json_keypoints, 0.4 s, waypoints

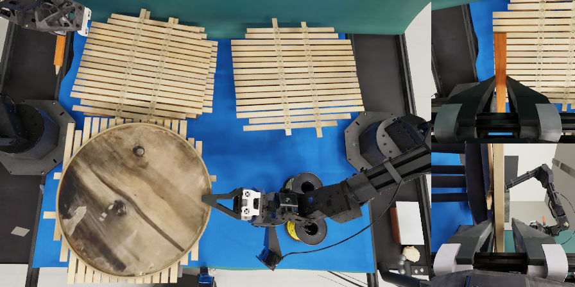R -163 15 206, 6 100 1, 0 -1 100, 20. L 165 309 289, 35 4 -94, -13 -99 -9, 13. Camera -184 28 791, 23 -5 -97, 2 -100 5
{"right": {"points": [-170.5, -104.7, 205.1, -163.3, 15.2, 186.2, -163.3, 14.9, 225.8]}, "left": {"points": [122.6, 304.8, 401.8, 162.4, 293.4, 287.9, 166.7, 325.4, 290.9]}}

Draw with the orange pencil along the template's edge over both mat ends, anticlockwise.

{"right": {"points": [-170.4, -105.0, 199.6, -162.8, 14.6, 178.8, -163.0, 14.9, 218.6]}, "left": {"points": [54.9, 220.2, 456.7, 116.0, 213.2, 353.2, 116.8, 233.1, 354.2]}}
